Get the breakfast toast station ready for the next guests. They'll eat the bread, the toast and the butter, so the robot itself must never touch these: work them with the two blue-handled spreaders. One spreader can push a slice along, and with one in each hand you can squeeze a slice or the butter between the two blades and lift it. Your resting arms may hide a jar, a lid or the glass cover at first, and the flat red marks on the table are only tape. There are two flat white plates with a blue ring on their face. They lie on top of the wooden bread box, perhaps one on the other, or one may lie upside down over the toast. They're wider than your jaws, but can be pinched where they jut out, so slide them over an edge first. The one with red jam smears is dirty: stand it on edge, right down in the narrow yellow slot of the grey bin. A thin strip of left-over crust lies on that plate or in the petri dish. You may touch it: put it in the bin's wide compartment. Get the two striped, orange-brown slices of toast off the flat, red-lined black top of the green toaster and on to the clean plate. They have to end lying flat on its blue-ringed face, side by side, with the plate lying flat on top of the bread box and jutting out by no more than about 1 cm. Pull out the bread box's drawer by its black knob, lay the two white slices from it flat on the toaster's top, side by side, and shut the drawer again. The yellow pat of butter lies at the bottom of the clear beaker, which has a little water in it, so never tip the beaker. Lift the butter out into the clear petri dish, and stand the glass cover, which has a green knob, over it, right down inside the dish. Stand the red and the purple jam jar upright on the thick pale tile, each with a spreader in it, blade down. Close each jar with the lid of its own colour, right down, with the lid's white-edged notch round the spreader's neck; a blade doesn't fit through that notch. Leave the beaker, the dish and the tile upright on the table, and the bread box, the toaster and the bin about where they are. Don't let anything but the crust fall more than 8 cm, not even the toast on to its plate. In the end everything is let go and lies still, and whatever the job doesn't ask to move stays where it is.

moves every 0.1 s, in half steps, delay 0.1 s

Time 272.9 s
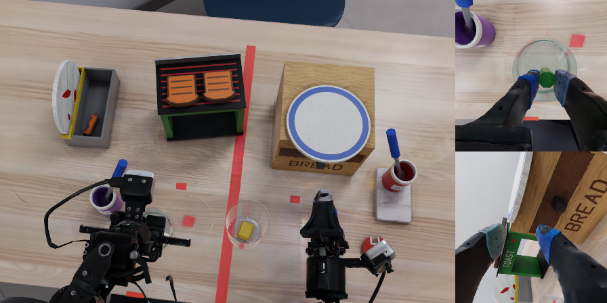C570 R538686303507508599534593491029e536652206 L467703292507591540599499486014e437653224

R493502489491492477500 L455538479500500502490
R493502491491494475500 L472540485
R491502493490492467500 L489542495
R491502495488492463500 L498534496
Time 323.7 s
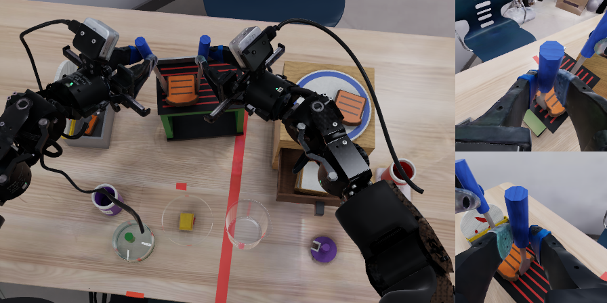C570 R489660349424518563565509576015e552643268 L473659349563534569576491435015e417636263

R494496497 L506498497
R494494497 L506494497
R494488497 L506486497
R494480499 L506478497
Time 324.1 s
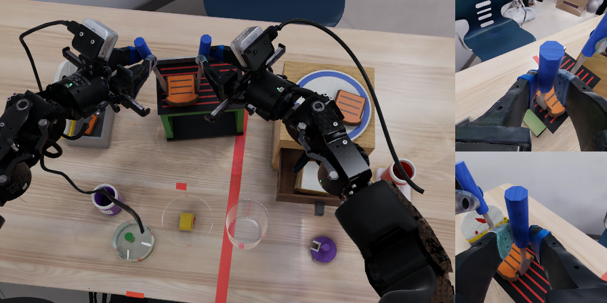C570 R489660349424518563565509576015e552643268 L473660349563534569576490436015e417636263

R496474498 L506474497
R498472500 L506470499
R496476500 L506474499
R496480500 L506480499
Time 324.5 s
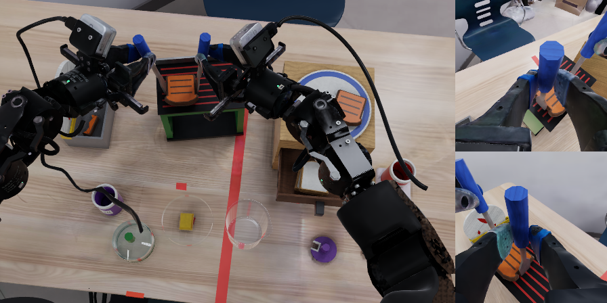C570 R488658349424519563565510575015e553643268 L473656348563535569576490436015e416635263

R496484498 L506488499
R496486500 L506490499
R496488500 L506490499
R496488500 L506490499
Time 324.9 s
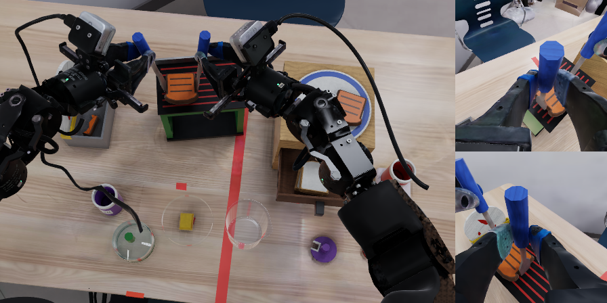C570 R488657348424519563565510575015e553643268 L473656348563535569576490436015e416634263

R496490500 L506490499
R496490500 L504492500
R496492498 L504496498
R496494498 L506498497
R496498498 L506498497
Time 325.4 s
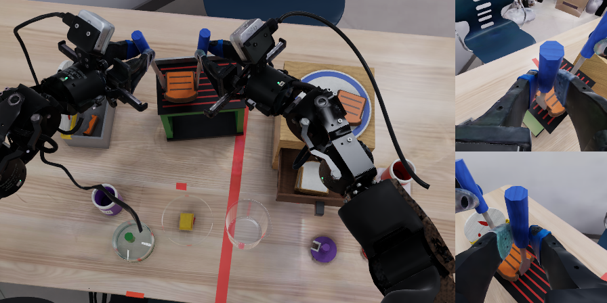C570 R488656349424518563565510575015e553642268 L473655349563534569576490435015e416634263

L504498498
hold
hold
hold
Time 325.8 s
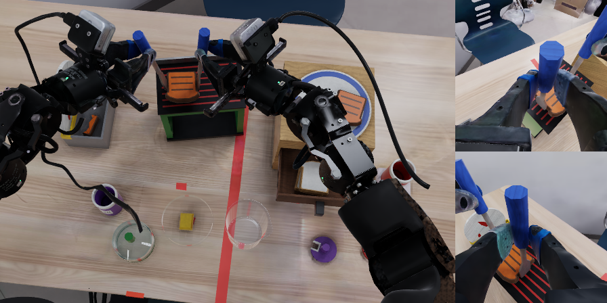C570 R488656349424518563565510575014e553642268 L473655348564534569575490435015e416634263

hold
R502496498500500502490 L506498501
R506494497 L510494501502502498490
R518486498502504500490 L522486501502506498490
R530482496504508498490 L532478502504508498490
R544480495504510498490 L547470503506510497490
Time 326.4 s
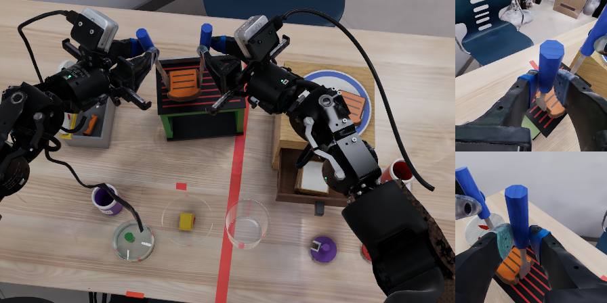C570 R491652349426516565567509574014e555642267 L476652349565532568574490434014e418635265

R551478492502510496490 L556472499504512498490
R562478493502512496490 L568472500504514498490
R566476492502514496490 L572472500504516498490
R570484492499514494490 L576480499500516496490
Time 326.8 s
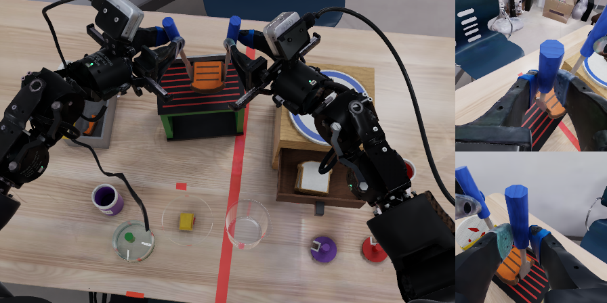C570 R501647348431516571572506569014e561642263 L486647349571530564569490428014e421636269

R571488490499512494490 L575488501500514496490
R573496489498514496490 L575498501498516498490
R573504489496516496490 L574504499496516500490
R545508493498510496490 L546506501498510500490
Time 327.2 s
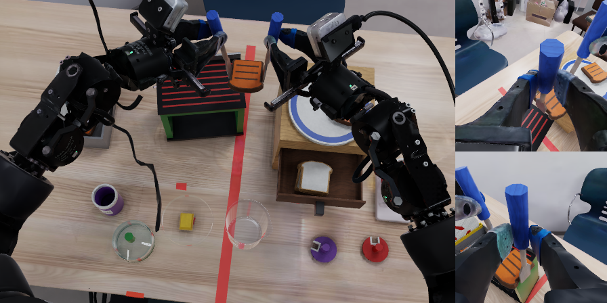C570 R515644347439517577579505561014e569640257 L502645349578528556561488421014e429638275

R547512492498510496490 L546510501498510500490
R559514491498514500490 L557516503496512502490
R552514494496512500490e511504473 L551512502498510502490
R549518492498512500490e507506473 L549514502498512504490
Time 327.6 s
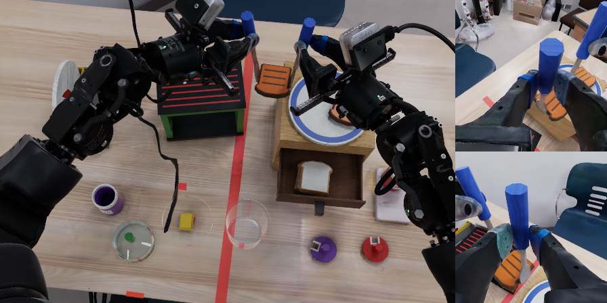C570 R526646346445518582583506555014e573639252 L513646349583528549554487417014e436639280

R557522489498514500490 L557522503499516506490
R551522490498512500490 L551518502499512506490
R545520493498512502490 L543516503499510506490
R546518495498514502490 L541518503499510506490
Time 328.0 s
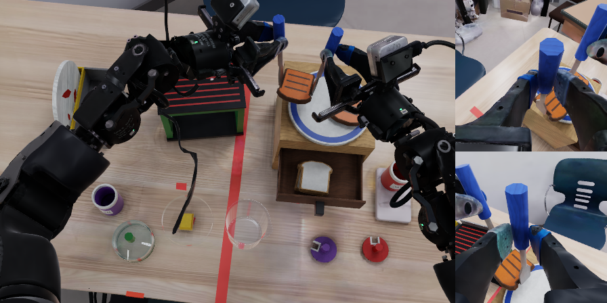C570 R535648344452516586588508547014e574639247 L523649349586531541546489412014e445637285

R547526492496514500490 L544518501498512504490
R532518494498508500490 L526512501498508504490
R522520495 L516516502
R518520496498504500490 L512520501
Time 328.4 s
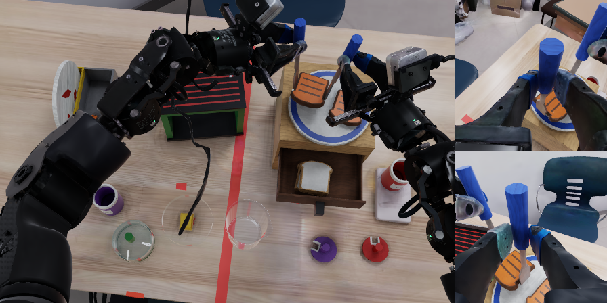C570 R541651343457516589590510542014e575639244 L529651349588532536541489409014e450636287

R514520496 L510520499
R510520497 L504518500
R508520497 L502520502
R504520496 L500520500
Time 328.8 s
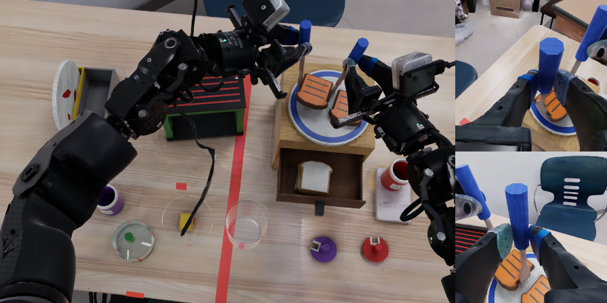C570 R543653343459515590591511540014e575640243 L531652349588532535540489409014e451636287

R502518496 L500520500
R502516498 L500520500
R502516496 L498520500
R502514496 L498518500
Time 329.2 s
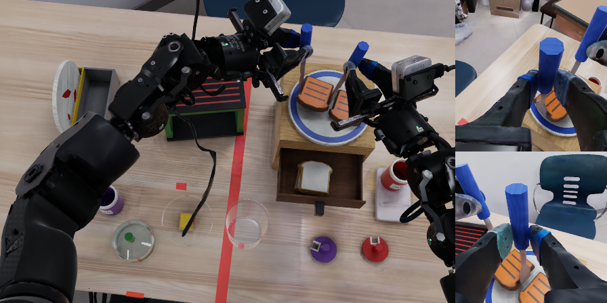C570 R544655343459516590591511540014e575640243 L532654348588532535540489409014e452637287

R500512498497498492490 L498514500501500506490
R500512498495498489490 L498514500503500510490e497488508
R502510498495500489490 L496512502503500512490e495486509
R506502499497500490490 L493506507503498510490
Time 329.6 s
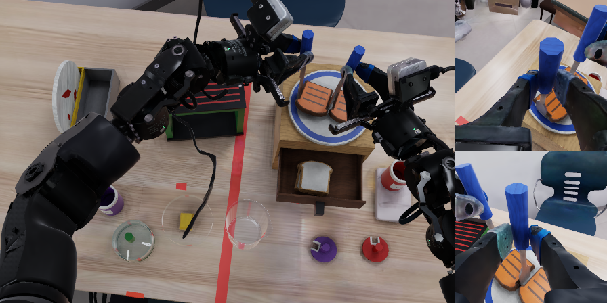C570 R543657343458518589591510541014e575640243 L532656347587535534539491408014e452636287

R512504499497502490490 L491502509501498506490
R514508496497502492490 L487506510501496506490
R512508497499502494490 L485508510500496504490
R512508499497502494490 L487510510500496504490
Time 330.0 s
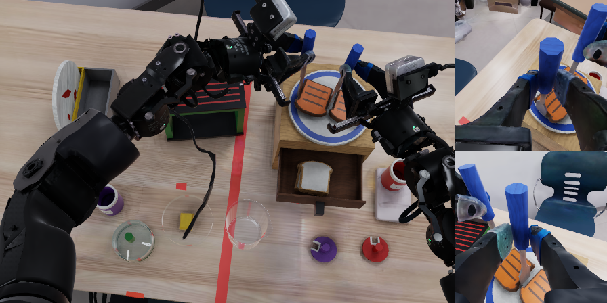C570 R542656343458518589591509541014e575640243 L533655347587535534539492408014e452635288

R512510499497502494490 L487510510501496506490
R512510499497502494490 L487512510499496506490
R512510499497502494490 L487512510499496506490
R512510499497502494490 L489510509
